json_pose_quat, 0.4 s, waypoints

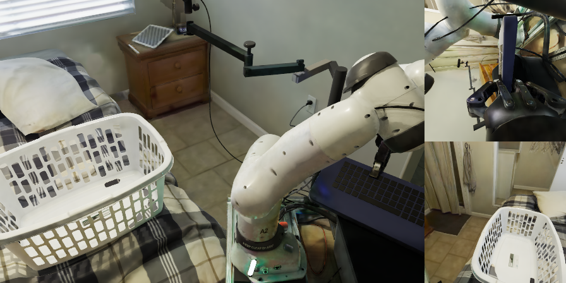R -335 -128 264, 48 79 -39, -23 -31 -92, 26. Camera 84 680 980, 5 -80 -60, -100 -6 0
{"arm": {"position": [-0.335, -0.128, 0.264], "rotation": [0.535, -0.798, 0.239, -0.142], "gripper": 0.026}}

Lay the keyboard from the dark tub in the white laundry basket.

{"arm": {"position": [-0.351, -0.120, 0.329], "rotation": [0.551, -0.786, 0.230, -0.158], "gripper": 0.000}}
